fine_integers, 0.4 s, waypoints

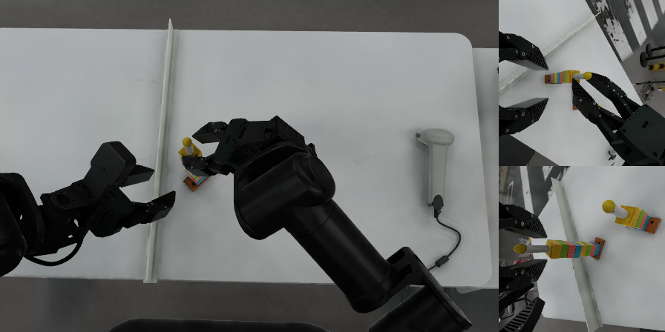R 459 83 192, 24 60 -77, -93 38 0, 39. L 389 143 191, 46 -45 -76, -70 -71 1, 51. Camera 116 -23 1155, 31 1 -95, 2 -100 0
45938,8277,19178,-14025,20879,5146,3914,38867,14347,19108,25235,-10288,9192,5096

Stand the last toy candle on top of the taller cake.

45852,7991,20013,-14040,20887,5193,4030,38866,14346,19111,25233,-10289,9192,5239
